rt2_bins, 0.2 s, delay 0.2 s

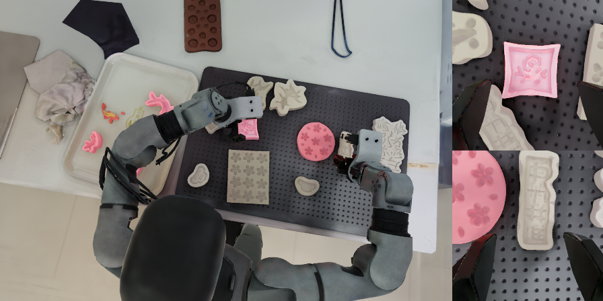R 302 -310 55, 41 1 -91, 0 -100 -1, 55. L 340 -30 53, 10 -48 -87, -96 -26 3, 74. Camera 107 -36 774, 21 4 -98, 21 -98 0

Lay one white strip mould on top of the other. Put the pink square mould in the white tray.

0 128 128 128 128 128 128 85 128 128 128 128 128 128 23
